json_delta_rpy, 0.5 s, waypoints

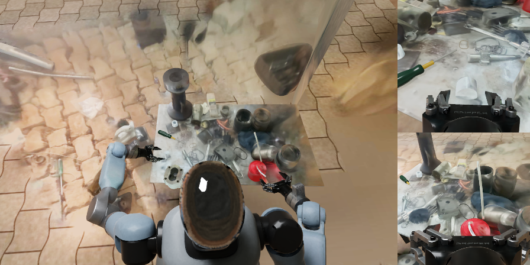R 295 -327 255, 77 23 -59, 27 -96 -3, 104. L 550 226 57, 21 -70 -68, -96 -29 -1, 66. Camera -104 27 1370, 51 -2 -86, -7 -100 -2

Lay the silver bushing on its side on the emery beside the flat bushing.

{"left": {"position": {"x": 6.6, "y": -32.4, "z": -30.0}, "rotation": {"roll": -0.5, "pitch": 0.5, "yaw": -0.6}, "grip": 0.26}}
